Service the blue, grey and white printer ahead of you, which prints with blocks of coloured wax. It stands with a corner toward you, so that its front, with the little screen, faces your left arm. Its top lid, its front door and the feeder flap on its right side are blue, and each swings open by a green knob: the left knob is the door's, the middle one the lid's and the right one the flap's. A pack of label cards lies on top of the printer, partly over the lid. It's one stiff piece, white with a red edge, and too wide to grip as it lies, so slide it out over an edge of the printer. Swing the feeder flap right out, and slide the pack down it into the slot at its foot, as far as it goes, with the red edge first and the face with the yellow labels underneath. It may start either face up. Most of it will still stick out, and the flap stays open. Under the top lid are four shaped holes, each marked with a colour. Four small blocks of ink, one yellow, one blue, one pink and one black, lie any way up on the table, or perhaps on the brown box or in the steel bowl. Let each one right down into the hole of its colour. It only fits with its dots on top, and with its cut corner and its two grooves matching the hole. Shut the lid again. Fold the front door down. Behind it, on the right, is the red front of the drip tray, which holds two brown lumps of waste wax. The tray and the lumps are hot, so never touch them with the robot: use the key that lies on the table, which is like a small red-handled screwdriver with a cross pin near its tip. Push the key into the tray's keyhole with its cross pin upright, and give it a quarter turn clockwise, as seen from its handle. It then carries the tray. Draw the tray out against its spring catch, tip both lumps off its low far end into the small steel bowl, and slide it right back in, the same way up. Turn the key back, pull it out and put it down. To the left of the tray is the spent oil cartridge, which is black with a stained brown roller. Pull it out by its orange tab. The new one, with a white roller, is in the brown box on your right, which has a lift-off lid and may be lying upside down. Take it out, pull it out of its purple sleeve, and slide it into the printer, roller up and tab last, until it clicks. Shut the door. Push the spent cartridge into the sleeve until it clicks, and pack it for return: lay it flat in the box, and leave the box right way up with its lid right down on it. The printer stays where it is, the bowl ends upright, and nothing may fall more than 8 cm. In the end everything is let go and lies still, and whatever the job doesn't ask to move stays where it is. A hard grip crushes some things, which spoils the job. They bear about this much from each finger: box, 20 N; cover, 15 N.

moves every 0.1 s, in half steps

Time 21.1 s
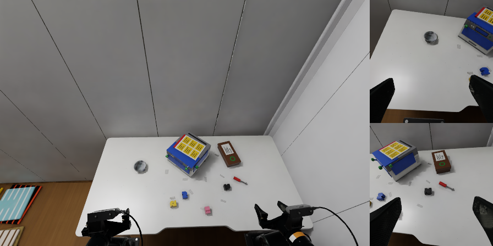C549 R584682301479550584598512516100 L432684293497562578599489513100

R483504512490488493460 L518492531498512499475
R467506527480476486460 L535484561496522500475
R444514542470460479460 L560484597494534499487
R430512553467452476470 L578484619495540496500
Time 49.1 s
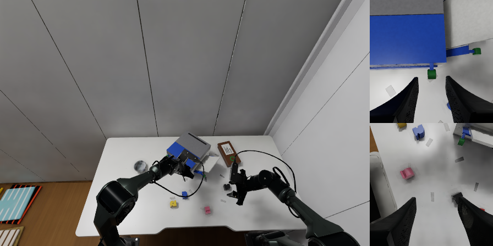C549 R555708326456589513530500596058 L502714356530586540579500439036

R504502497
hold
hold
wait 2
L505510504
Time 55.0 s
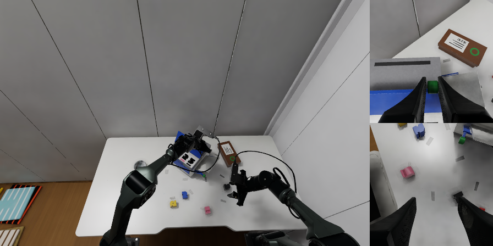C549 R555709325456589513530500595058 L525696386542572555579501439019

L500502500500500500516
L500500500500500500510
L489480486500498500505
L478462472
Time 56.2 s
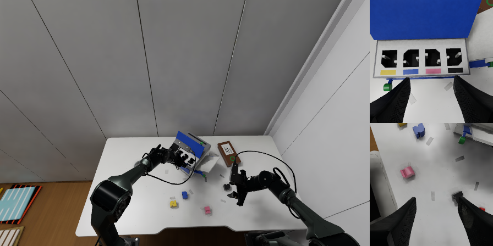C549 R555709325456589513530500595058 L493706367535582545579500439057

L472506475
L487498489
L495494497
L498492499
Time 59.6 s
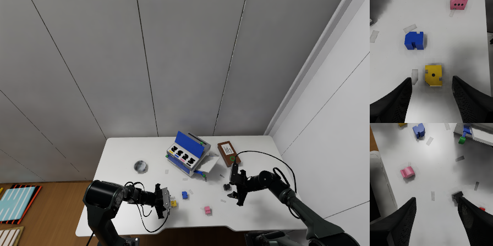C549 R555709325456589513530500595058 L483736318563577515522501402053

hold
hold
L506514501
L515528501500502500500
L521536503
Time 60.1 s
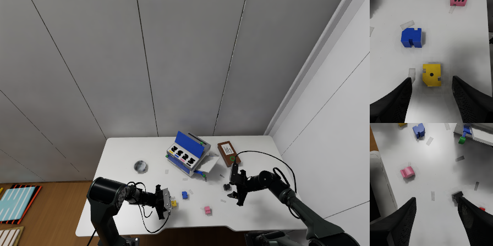C549 R555709325456589513530500595058 L484740318562577513522499402053

L528536507504504497500
L526526510504504495500
L523518513504504495500
L516508512504502497488
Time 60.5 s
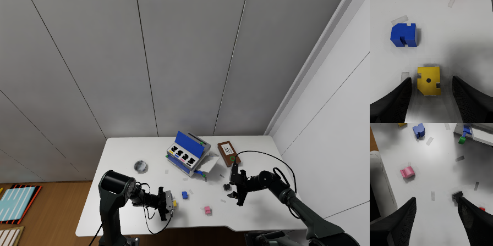C549 R555709325456589513530500595058 L487745317562577512520499402050

L513500511505502498488
L509496509505500498494
L507496508
L507496508
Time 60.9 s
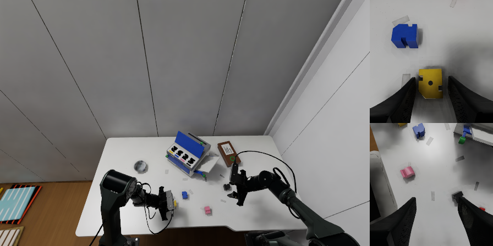C549 R555709325456589513530500595058 L487745318562577513521500402042

L506496505
L506496505501502498493
L505496504501502498493
L503498504
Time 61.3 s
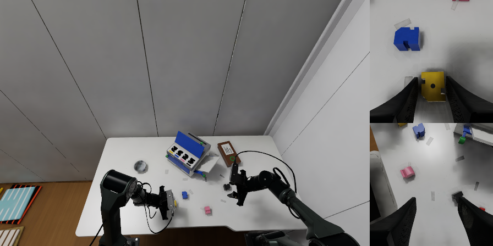C549 R555709325456589513530500595058 L488745319563577513520500402036

hold
hold
hold
L500500500500500500482
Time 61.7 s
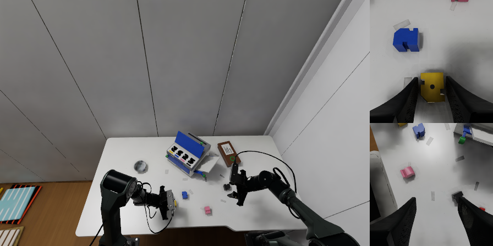C549 R555709325456589513530500595058 L488745319563576513519500402032

L498500499500498500482
L500500500500498500491
L498500499500500500491
L498500499500500500491
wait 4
R466506515499488502500 L501484498
R434510531498476504500 L501466498
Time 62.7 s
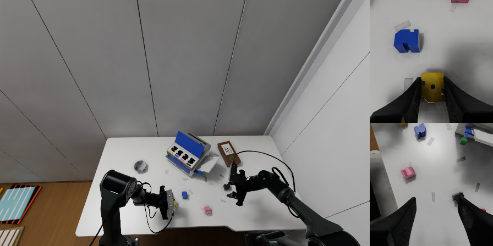C549 R553709326456589511526501596058 L489744319564576513520500402028

R394520545500466504500 L498452499
R370528549503460508500 L495450497
R359542539504460506500 L481446549515480505490
R356552528504460506500 L468442600531462508490
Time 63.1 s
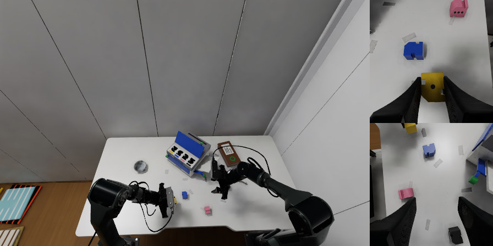C549 R533716332453588500504502600058 L488735321563575518523504403028

R359562512502464505500 L450430633542446509490
R363570503502466505500 L435420644544438510490
R384576498501474503500 L423410638538434509490
R401580493501482503500 L415406628531430506490
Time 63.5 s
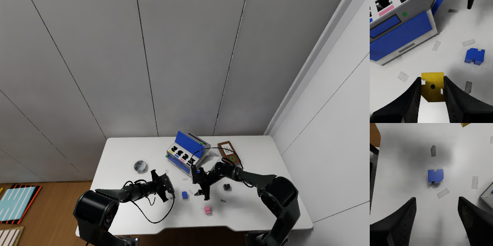C549 R512728331452588491486502599058 L478723343547570553552527419028

R432568494501492503500 L419406628515428501490
R453556497 L429408630505426494490
R472532502 L471418635486434482490
R481514507 L509432635475442473490
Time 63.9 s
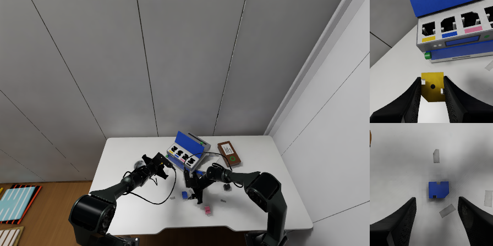C549 R506737330452587490484502599058 L469709366524567570580527446028

R488502506 L551460624460462463490
R491500505 L581484610451482459490
R492500503 L588504593453516455490
R492500503 L583514582460540454490
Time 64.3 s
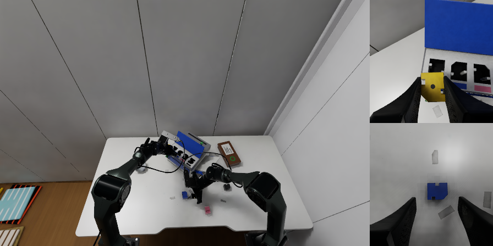C549 R505737330452587491484502599058 L480708387534577554587496450028

R492500503 L552524549477538469490
R496500500 L533526518491524482490
L518520500497510492490
L513512495500506496490
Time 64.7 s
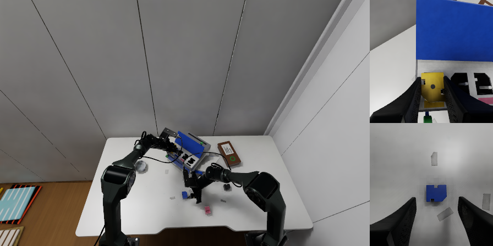C549 R504737331452587491484501599058 L484713391548576544579484441028

L510502498
L507498499
L505494498
L505492498
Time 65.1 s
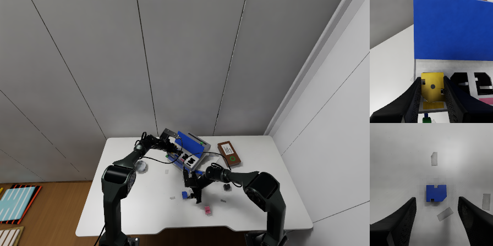C549 R504737331452587491484501599058 L484714391548576543579484440028

L505492498
L505492498
L504492500
L504492500
L503494499
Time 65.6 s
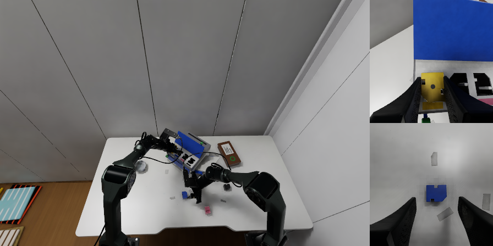C549 R504737331452587491484501599058 L485714391549576543579483441028

L503494499
L503494499
L503494499
L503494499
L502496501
L502496501
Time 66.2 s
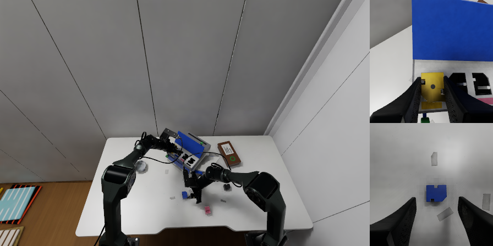C549 R504737331452587491484501599058 L485714391549576543579483440028

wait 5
L500504500
L500506500
L500510500
L500512500
L500514500
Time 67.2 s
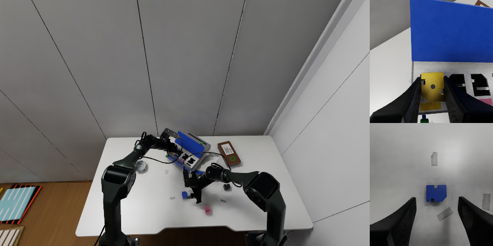C549 R504737331452587491484501599058 L485713391550575543578483440028

L498516499
L498516499
L496516500
L496516500
L496516500
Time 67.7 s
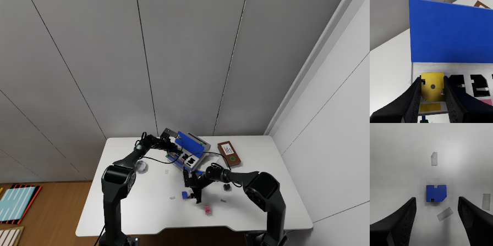C549 R504737331452587491484501599058 L485713391550575544578483440028

L496516498
L498512499
L498506499
hold
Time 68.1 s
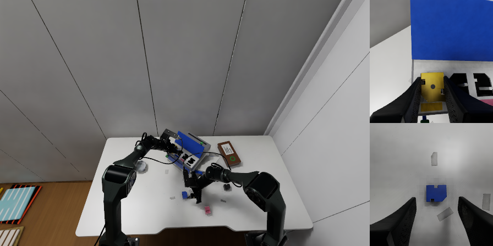C549 R504737331452587491484501599058 L485715391549576543578483440028

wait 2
L500502500
L501502503
hold
L498502504
L497504505
L497504507501500503490
L497504505505500509490
L496504503510500516490
L499502502514500518490
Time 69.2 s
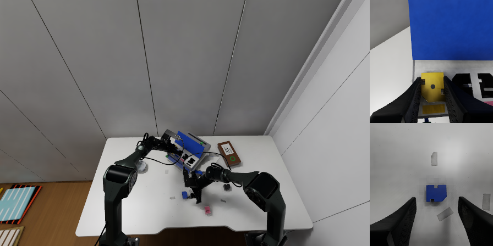C549 R504737331452587491484501599058 L485717391546577545579489440028

L500500500516500519490
L500494500513500515490
L502492501510500511490
L500492500505500507490
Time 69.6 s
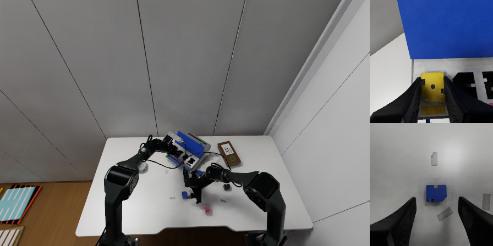C549 R504737331452587491484501599058 L486718391540577549579498439028

L500492500
L500492500
L500490500
L498490499
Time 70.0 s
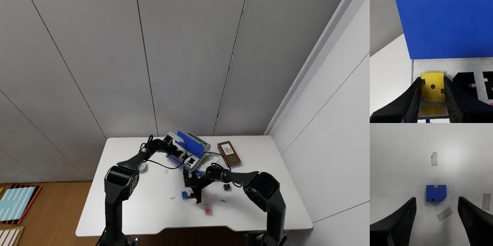C549 R504737331452587491484501599058 L486718391539577550579499439028

L499490502
L499494502
L500496500
L500496500
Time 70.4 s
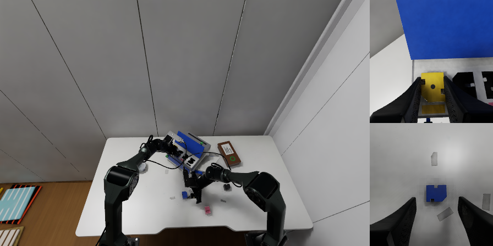C549 R504737331452587491484501599058 L485717391539577550579500439028

hold
L500500500500500500514
L500500500500500500513
L500502500500500500508
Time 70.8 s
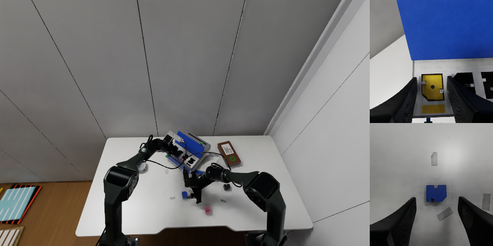C549 R504737331452587491484501599058 L486716391539577550579500439039

hold
hold
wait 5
R496514500501500498500
R489528499
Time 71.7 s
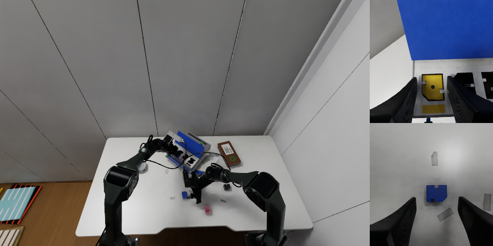C549 R504738330452587491484502599058 L485716391539577551579500439039

R485538499503498499500
R482540500
R483532503
R486524502
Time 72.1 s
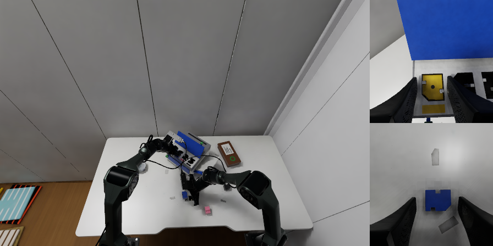C549 R502745330453588491484501599058 L485716391539577551579500439039

R492512503502498501489
R495504502502498501489
R496500503502498501495
hold
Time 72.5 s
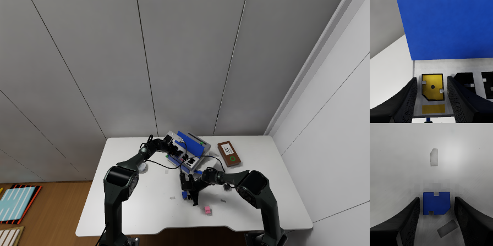C549 R501746331452588492483500599048 L485716391539577551579500439039

hold
hold
R500500500500500500494
R500500500500500500494
